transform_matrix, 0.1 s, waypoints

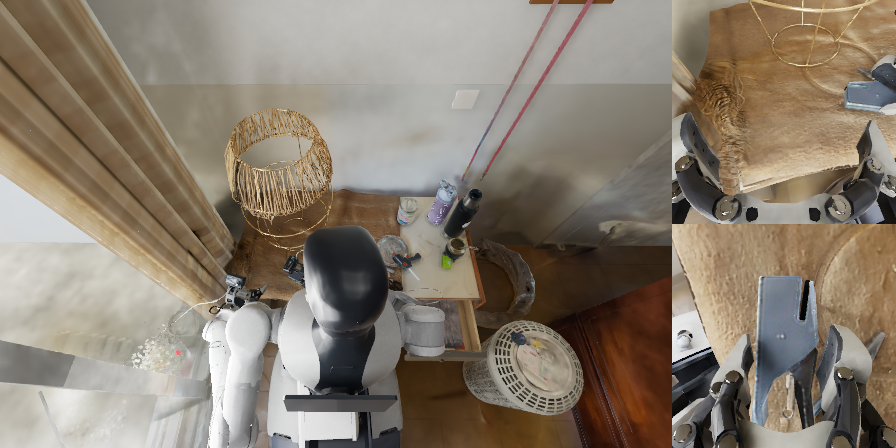R 292 161 56, 22 53 -82, 92 -38 0, 60. L 247 343 150, 92 -26 -29, -27 -96 0, 126. Camera -196 -3 1348, 50 1 -86, 1 -100 -1
right matrix: 0.313 0.925 0.217 0.292 0.757 -0.381 0.532 0.161 0.574 -0.002 -0.819 0.056; gripper: 0.060
left matrix: 0.281 -0.268 0.921 0.247 -0.077 -0.963 -0.257 0.343 0.957 0.001 -0.292 0.150; gripper: 0.126

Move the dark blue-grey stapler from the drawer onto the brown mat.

right matrix: 0.284 0.938 0.197 0.293 0.767 -0.346 0.540 0.192 0.575 -0.002 -0.818 0.053; gripper: 0.019
